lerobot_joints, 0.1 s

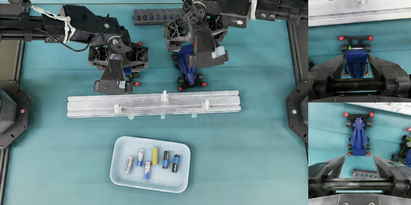R joints -24 15 5 0 70 -125, 168 -86 127, 2 0 -100, -20 98 0, 64. L joints 19 15 17 0 59 110, 125 100 68, 0 1 -100, 3 100 1, 49. Camera -180 9 792, 27 0 -96, 0 -100 0
{"right_j1.pos": -23.5, "right_j2.pos": 14.6, "right_j3.pos": 4.9, "right_j4.pos": -0.3, "right_j5.pos": 70.0, "right_j6.pos": -124.7, "right_grip.pos": 98, "left_j1.pos": 18.5, "left_j2.pos": 14.6, "left_j3.pos": 17.3, "left_j4.pos": 0.0, "left_j5.pos": 58.7, "left_j6.pos": 110.4, "left_grip.pos": 74}

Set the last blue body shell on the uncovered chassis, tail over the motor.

{"right_j1.pos": -23.5, "right_j2.pos": 14.6, "right_j3.pos": 5.0, "right_j4.pos": -0.3, "right_j5.pos": 70.0, "right_j6.pos": -124.7, "right_grip.pos": 99, "left_j1.pos": 18.5, "left_j2.pos": 14.8, "left_j3.pos": 17.8, "left_j4.pos": -0.4, "left_j5.pos": 57.9, "left_j6.pos": 111.1, "left_grip.pos": 42}
